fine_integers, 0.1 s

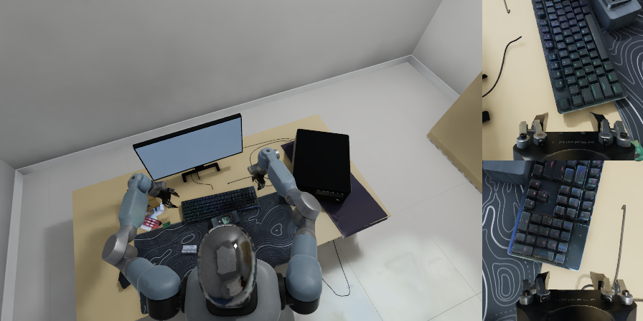R 632 -114 69, 0 17 -99, 90 42 7, 62. L 543 335 71, 6 -41 -91, -100 4 -8, 63. Camera -114 -42 1486, 55 1 -84, -3 -100 -2
63185,-11405,6875,-16263,-25686,-2218,6232,54287,33509,7094,19562,-20716,5023,6306

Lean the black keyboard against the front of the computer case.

63249,-11455,6016,-16274,-25680,-2259,6157,54245,33481,6264,19567,-20710,5024,6184
